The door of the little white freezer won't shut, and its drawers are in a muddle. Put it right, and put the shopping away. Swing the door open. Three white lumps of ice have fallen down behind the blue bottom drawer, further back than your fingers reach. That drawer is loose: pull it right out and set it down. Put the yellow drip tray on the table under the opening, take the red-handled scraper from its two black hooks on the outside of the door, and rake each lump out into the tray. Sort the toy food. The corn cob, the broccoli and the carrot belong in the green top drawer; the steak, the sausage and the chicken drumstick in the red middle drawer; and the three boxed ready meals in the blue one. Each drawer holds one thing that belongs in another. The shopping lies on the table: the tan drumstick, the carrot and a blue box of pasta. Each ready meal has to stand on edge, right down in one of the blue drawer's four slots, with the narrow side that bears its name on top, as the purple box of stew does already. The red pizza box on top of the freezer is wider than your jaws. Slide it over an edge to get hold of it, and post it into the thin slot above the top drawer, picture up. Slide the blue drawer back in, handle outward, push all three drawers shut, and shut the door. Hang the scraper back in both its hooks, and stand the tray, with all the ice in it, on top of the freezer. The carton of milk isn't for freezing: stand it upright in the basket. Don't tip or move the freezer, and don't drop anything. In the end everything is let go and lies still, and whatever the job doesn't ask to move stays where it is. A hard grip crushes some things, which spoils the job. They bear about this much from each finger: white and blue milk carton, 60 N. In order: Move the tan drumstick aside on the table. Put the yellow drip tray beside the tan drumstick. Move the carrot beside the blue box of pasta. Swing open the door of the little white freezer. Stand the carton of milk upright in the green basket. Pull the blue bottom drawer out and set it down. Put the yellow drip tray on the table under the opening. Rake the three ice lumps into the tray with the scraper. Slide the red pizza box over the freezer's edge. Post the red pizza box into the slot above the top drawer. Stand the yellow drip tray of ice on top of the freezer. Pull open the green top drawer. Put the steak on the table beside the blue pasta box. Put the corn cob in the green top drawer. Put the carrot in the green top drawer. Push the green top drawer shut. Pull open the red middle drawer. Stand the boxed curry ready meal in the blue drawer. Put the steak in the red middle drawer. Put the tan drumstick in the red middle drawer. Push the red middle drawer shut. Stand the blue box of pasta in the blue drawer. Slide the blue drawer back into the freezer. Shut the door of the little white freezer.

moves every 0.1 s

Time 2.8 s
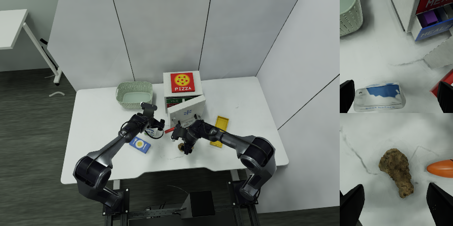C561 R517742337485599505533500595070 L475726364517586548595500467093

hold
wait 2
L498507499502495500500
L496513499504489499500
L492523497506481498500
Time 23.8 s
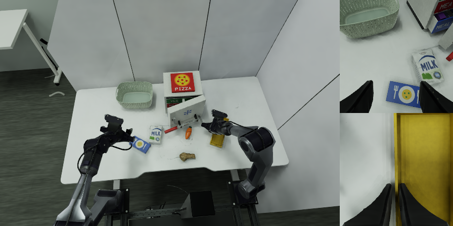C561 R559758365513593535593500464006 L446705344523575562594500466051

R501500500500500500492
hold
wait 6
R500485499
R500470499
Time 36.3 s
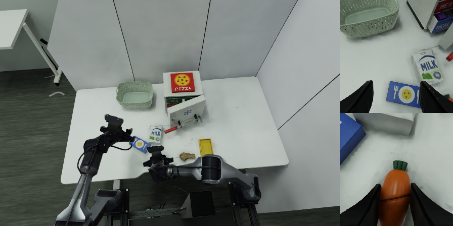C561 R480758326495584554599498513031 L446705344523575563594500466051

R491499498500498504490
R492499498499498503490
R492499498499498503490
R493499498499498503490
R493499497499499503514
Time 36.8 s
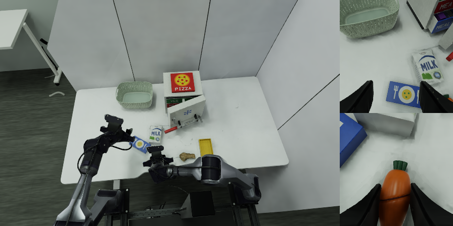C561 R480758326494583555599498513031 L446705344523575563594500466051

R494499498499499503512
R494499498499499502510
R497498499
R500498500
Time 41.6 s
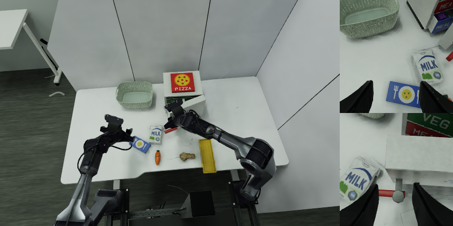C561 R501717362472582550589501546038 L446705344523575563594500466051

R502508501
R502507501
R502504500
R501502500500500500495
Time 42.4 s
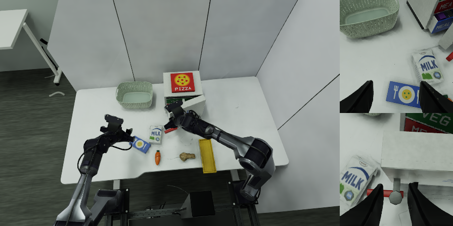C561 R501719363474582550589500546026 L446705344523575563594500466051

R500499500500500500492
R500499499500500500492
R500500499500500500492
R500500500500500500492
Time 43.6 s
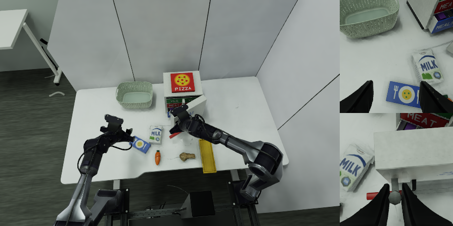C561 R509719356472582550588500548013 L446705344523575563594500466051

R548503469500497499500
R551504472500497499500
R555504479500497499500
R557504483500497499500
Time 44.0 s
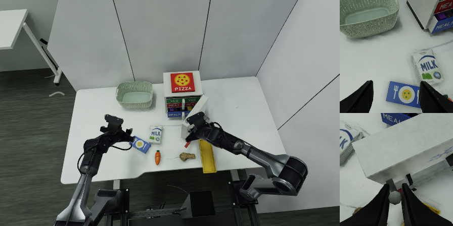C561 R526719347470582549586500552013 L446705344523575563594500466051

R559504490500497499500
R560503495500497499500
R560503503500496499500
R561503508500497499500
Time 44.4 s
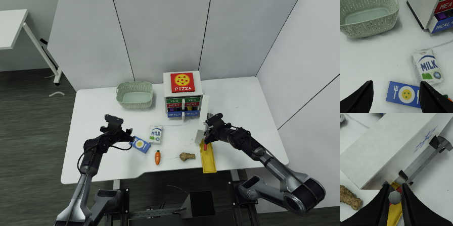C561 R543719345469582548584500555013 L446705344523575563594500466051

R559503515500496499500
R556502520501496499500
R552501526501496499500
R549500530501494499500
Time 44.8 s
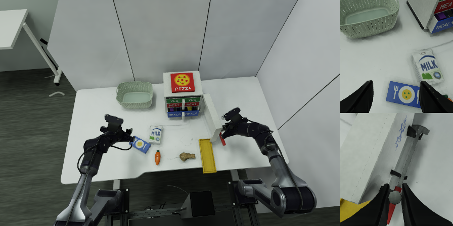C561 R565719353468582547583500556013 L446705344523575563594500466051

R540500529501494499500
R532500527501494499500
R518501516500496499500
R507501508500497500500
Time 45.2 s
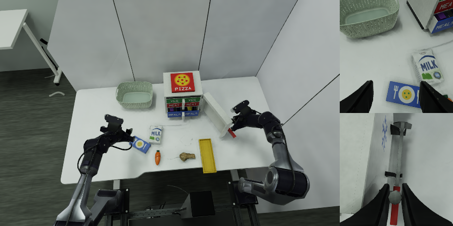C561 R574719360467582546581500559013 L446705344523575563594500466051

R501501503
R500502501
R500501501
R500501501
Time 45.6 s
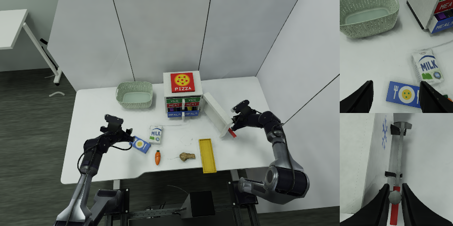C561 R574719361466582545580500560013 L446705344523575563594500466051

hold
hold
hold
hold
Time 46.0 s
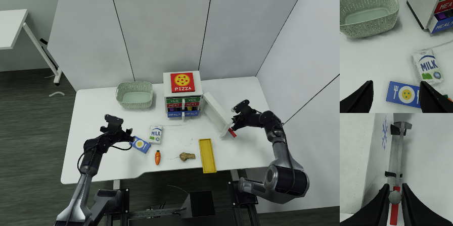C561 R575719361466582545580500560013 L446705344523575563594500466051

hold
R499501500500500500514 L509510504495497501506
R499501500500500500509 L518520509490495502506
R504489493 L530534516483491504516
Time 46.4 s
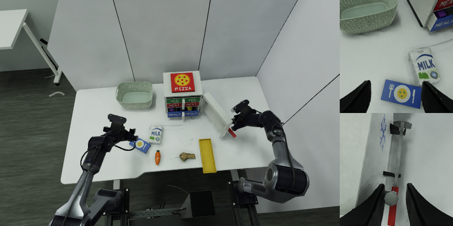C561 R575719361466583545579499561023 L450709345521579558595498469059

R509476486 L538543521479488506513
R503459481502503501507 L543548522476486506518
R495448478503505502507 L544550520475486507513
R474456480506512504519 L543549518475486507513
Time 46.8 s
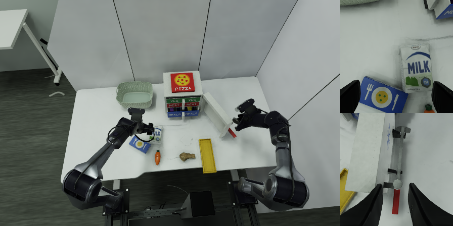C561 R575708356466581548581499559032 L464725354510593536599496484082

R457468483508517506516 L542548516475487507508
R457488488508517506513 L533540512479490506500
R468502492508516506507 L526532508483492505500
R484504497506511504500 L515519502489495504500
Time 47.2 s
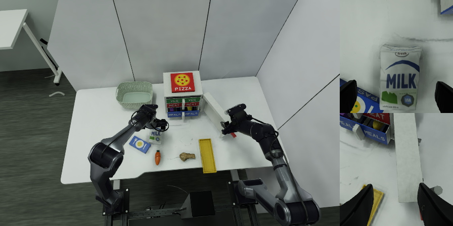C561 R561706351470576558589500546049 L475738360502599517600499496088

R495499500504507502500 L507509498494498503500
R500495501503504501500 L502503496497500502500
R501494500503502501500 L501502496
R501494500503501500500 L501502496
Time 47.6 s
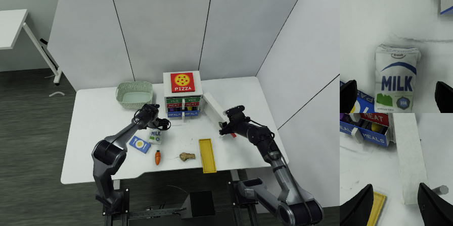C561 R560706352472575559591501542050 L476739360501599515600499497088

R501494500 L501502496
R501496500 L500502497
R501497500 L500501498
hold
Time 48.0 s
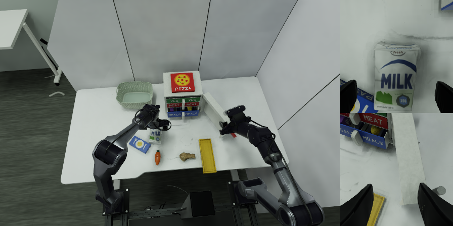C561 R561705352472574561591500542050 L476739359500599513600500497088

hold
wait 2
L499513499494500500500
L499527498487500501500
L498537497482500501500
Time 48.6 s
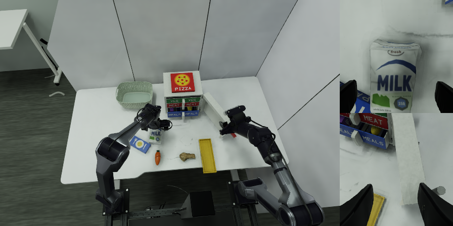C561 R561705351472574561591500542050 L477744359500600505600500497088

L497541497481500501500
L497536497483500500500
L498531498485500500500
L498518499490500499500
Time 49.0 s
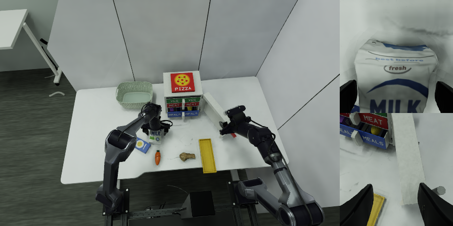C561 R561705351472574561591500542050 L477756358499599488600501498088

L498508500495501499500
L498501500
L498499501
L498499500
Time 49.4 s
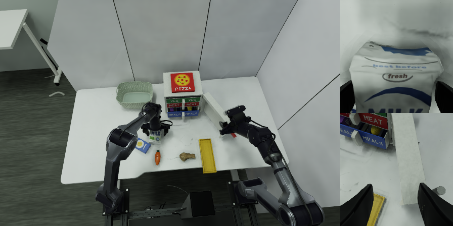C561 R561705351472574561591500542050 L476758358499599484600500497088

L498499500
L498499500500500500492
L499499500500500500492
L499500500500500500485
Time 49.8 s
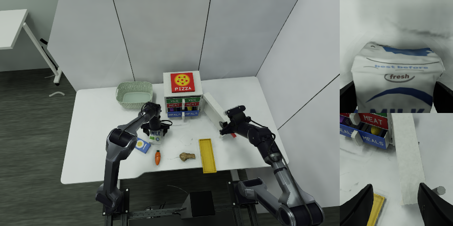C561 R561705351472574561591500542050 L476758358500599483600500497078

L499500500500500500485
L500499500500500500485
L500500500500500500485
L501500499500500500485
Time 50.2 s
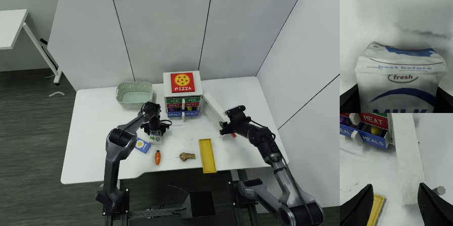C561 R561705351472574561591500542050 L476758358500599483600500497065

L501500500500500500485
L501500500500500500492
L500500500500500500492
L500500500500500500492
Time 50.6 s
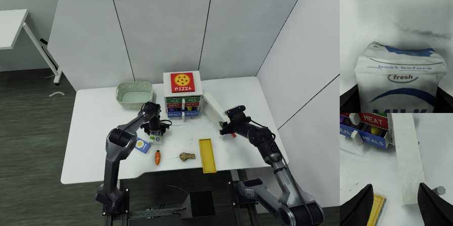C561 R561705351472574561591500542050 L476758358500599483600500497064

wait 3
L500488501506500500490
L500477501513500499490
L498470507520501498490
L498466515525501497490
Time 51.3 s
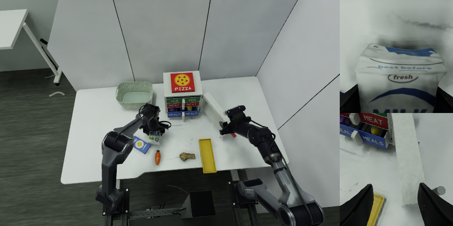C561 R561705351472574561591500542050 L475752357500600494600500497064

L497471523527502496490
L496475527528503495490
L496477528528504494490
L496477529529504494490
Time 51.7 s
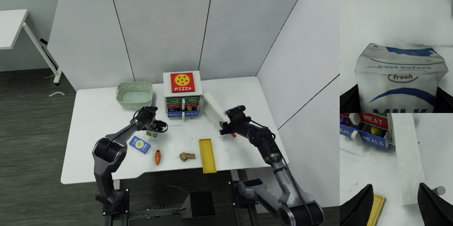C561 R561705351472574561591500542050 L473746363503598520600498493064

L496476530529504494490
L496475531529504494490
L497477531527506491490
L498479530526507488490
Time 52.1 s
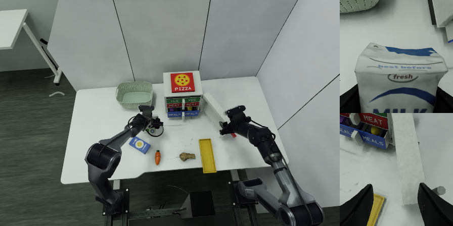C561 R561705351472574561591500542050 L470743370509589544599496487064

L499482526523507488490
L501483522521507490490
L503483520520506491490
L503483519520505492490
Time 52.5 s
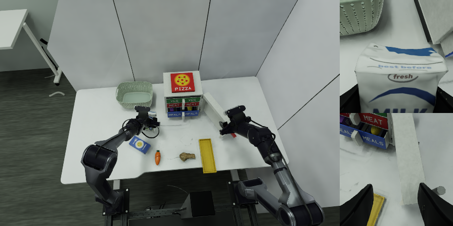C561 R561705351472574561591500542050 L468742375520579558597491480064

L502483519521502494490
L501484519521500496490
L499485520522498499490
L497487520521496500490
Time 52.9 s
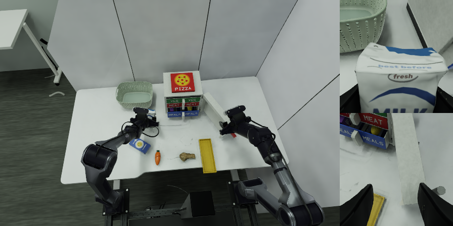C561 R561705351472574561591500542050 L468741378522569568597491477064

L496489521524496500490
L497489523527498499490
L496487525531500497490
L497485525532502495490
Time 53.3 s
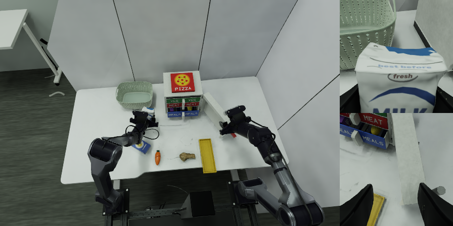C561 R561705351472574561591500542050 L465744383519551584598499478064

L499482523530503494490
L498481521529503493490
L500481515521502494490
L501481509514501495490
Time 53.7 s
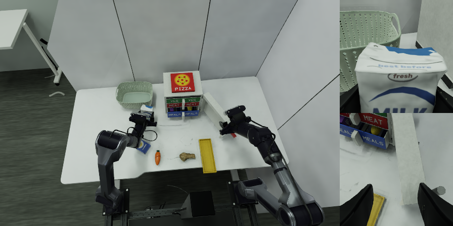C561 R561705351472574561591500542050 L464744388522532592597501476064

L502482505509501497490
L502482504508501497490
L502488504507501497490
L502493504507501497490
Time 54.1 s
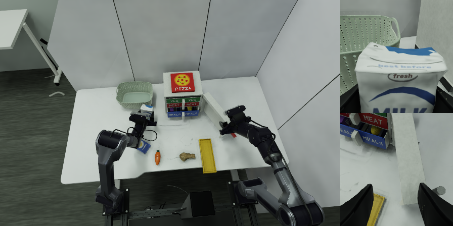C561 R561705351472574561591500542050 L464743389523529593597501476064

L501498503506500498490
L501496503505500498490
L501495503505500498490
L502498503504500498490
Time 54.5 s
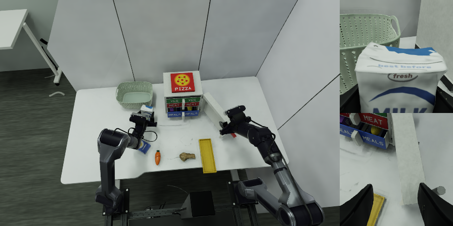C561 R561705351472574561591500542050 L464745389523527593597501476064

L501500503504500499490
L501503502503500499490
L502503502
L502503501
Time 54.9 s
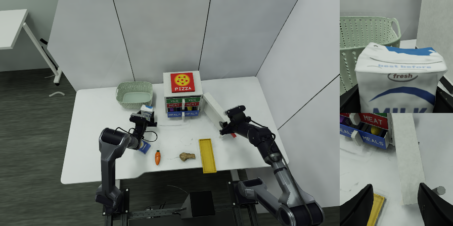C561 R561705351472574561591500542050 L464745389523524594597500476064

L501503501
L501503501
L501503501
L501503501
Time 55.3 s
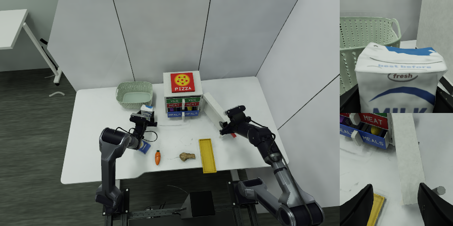C561 R561705351472574561591500542050 L464745390523523594597500476064

L501503500
L501502500
L500503499
L500502499
L500502499
L500502499
L500502499
L500502499
L499502500
L499502500
hold
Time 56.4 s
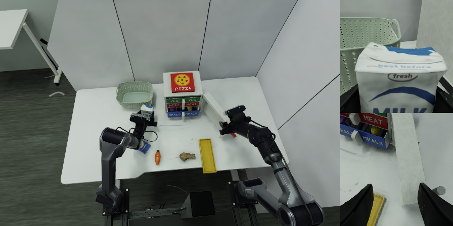C561 R561705351472574561591500542050 L464745390523523594597500476064

L500502499499500501527
L500502499499500501527
L500500500500500500517
L500496501
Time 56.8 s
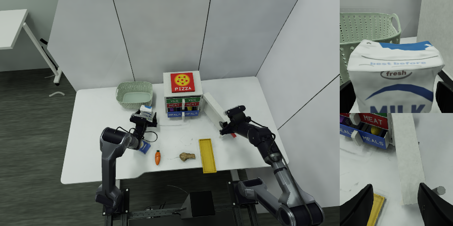C561 R561705351472574561591500542050 L464746390523525594597501476089

L500496501
L500496501
L500496500
L500496500496500501500
L500495500490500503500
L500496499482500505500
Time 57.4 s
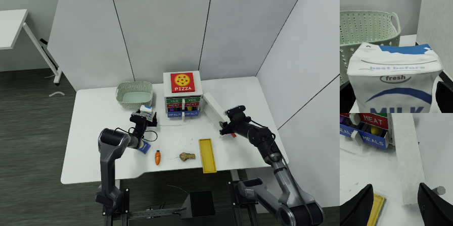C561 R561705351472574561591500542050 L465746389523531592597500476089

L500497498476500507500
L500498497472501508500
L499499496470500509500
L498499495470501508500
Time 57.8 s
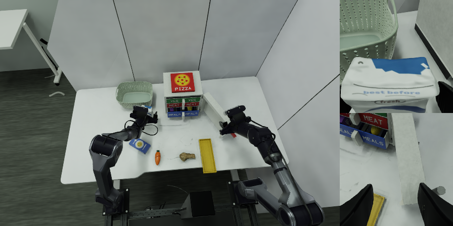C561 R561705351472574561591500542050 L465745389521559578597500474089

L497499494471502506500
L497497494476500506500
L496496495482498506500
L495496497490497504500
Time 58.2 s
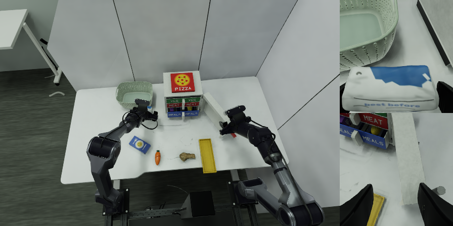C561 R561705351472574561591500542050 L465744388517577561597499474089

L496497498495498503500
L499497499
L500497500
L500497500
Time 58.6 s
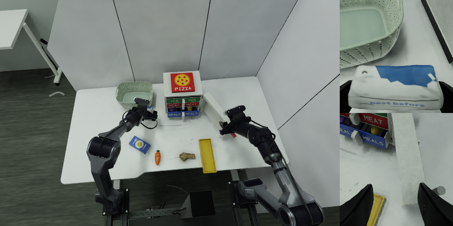C561 R561705351472574561591500542050 L464744388515579559597500475089

L500497500
L500497500500500500494
L500497500500500500494
L501498500501500500488
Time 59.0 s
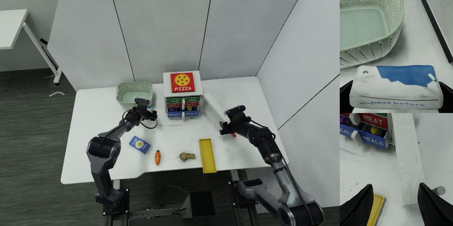C561 R561705351472574561591500542050 L464744388515580559597500476082

L501498500501500500488
L501499500500500500488
L501500500500500500488
L501500500500501500488
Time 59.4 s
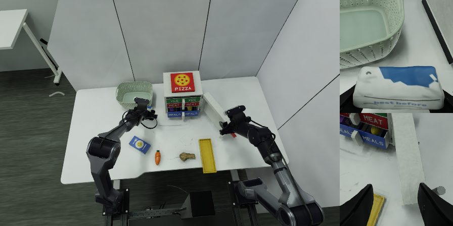C561 R561705351472574561591500542050 L464744388514579559597500476066

L501500500500500500488
L501501500500500500488
L500501500500500500488
L500500500500500499504
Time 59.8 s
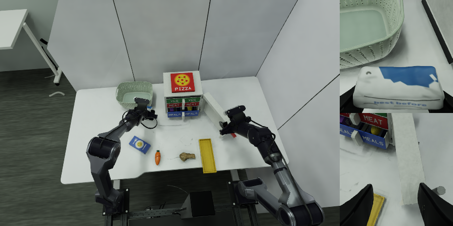C561 R561705351472574561591500542050 L464744388515579559597500476064

hold
hold
hold
hold
